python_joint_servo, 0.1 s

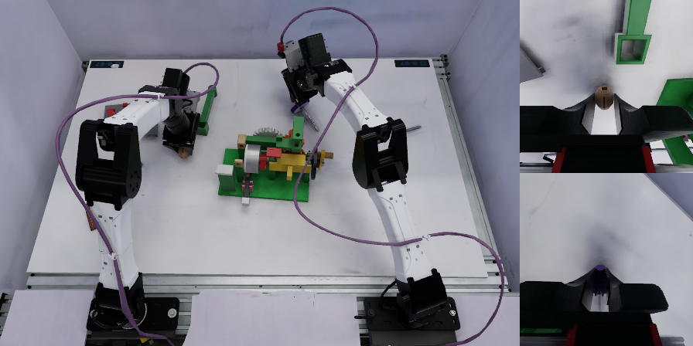R joints 19 154 144 -40 -9 -13, 601 -75 47, 53 37 -76, 57 -82 0, 18. L joints -10 125 94 -44 0 0, 440 235 20, 25 -4 -97, -16 -99 0, 33. Camera -155 3 955, 48 2 -88, 0 -100 -2
right.servo_j([0.337, 2.692, 2.518, -0.696, -0.162, -0.219])
right.gripper.move(0.018)
left.servo_j([-0.173, 2.179, 1.639, -0.761, -0.005, -0.007])
left.gripper.move(0.033)

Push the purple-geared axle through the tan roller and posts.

right.servo_j([0.337, 2.695, 2.531, -0.711, -0.163, -0.220])
right.gripper.move(0.000)
left.gripper.move(0.000)
